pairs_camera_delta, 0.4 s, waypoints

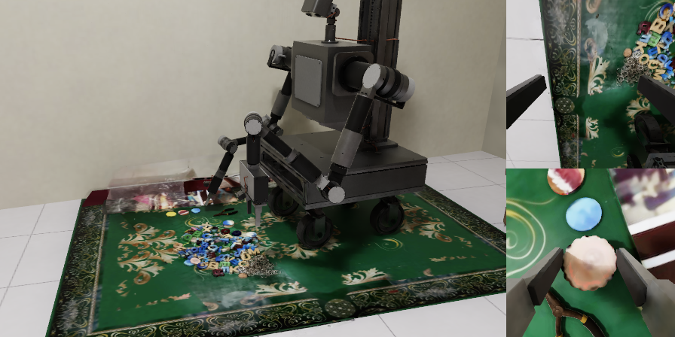R -218 155 2171, -42 85 32, 10 -31 95, 46. L 1 149 1421, 0 93 36, -30 -34 89, 82. Camera 945, 0 -94 -34

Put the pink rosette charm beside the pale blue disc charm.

R: position x=-6 y=+21 z=+25 rotation rx=-0.4 ry=+2.9 rz=+2.3 grip=-3 | L: position x=+0 y=+0 z=+0
